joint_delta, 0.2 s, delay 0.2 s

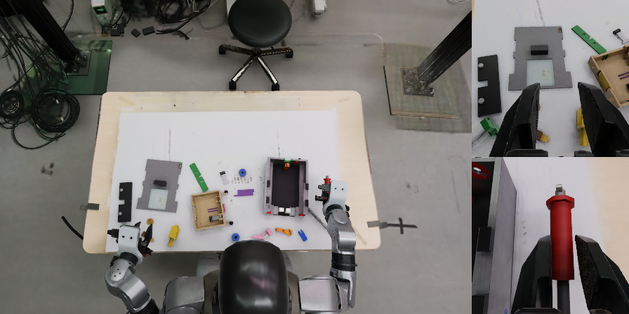R joints -2 -26 -14 -15 32 55 -5, 286 -267 84, 72 -9 -68, -11 -99 1, 17. L joints 23 17 54 -43 -8 52 -64, 169 286 171, 80 -16 -57, -17 -98 3, 30. Camera 65 38 1115, 31 -1 -95, -1 -100 1

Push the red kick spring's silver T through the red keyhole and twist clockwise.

R353606637387437735213483 L500500500500500500500499
